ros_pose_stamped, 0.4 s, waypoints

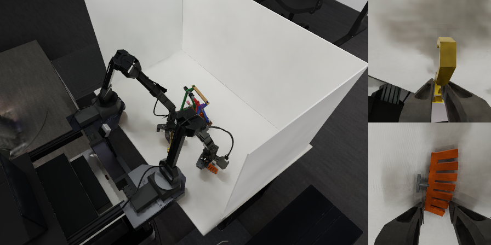R 243 -288 14, 5 1 -100, -96 -29 -5, 32. L 155 -91 60, -31 -35 -88, 75 -66 0, 7. Camera -222 -696 1231, 36 46 -81, 79 -61 0
right_pose: {position: {x: 0.2430, y: -0.2883, z: 0.0135}, orientation: {x: -0.803, y: 0.596, z: -0.015, w: 0.020}}
right_gripper: {position: 0.0323}
left_pose: {position: {x: 0.1546, y: -0.0914, z: 0.0604}, orientation: {x: 0.885, y: 0.399, z: -0.219, w: 0.099}}
left_gripper: {position: 0.0071}

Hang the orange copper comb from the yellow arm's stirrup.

right_pose: {position: {x: 0.2381, y: -0.2889, z: 0.0468}, orientation: {x: -0.803, y: 0.596, z: -0.010, w: 0.015}}
right_gripper: {position: 0.0000}
left_gripper: {position: 0.0000}
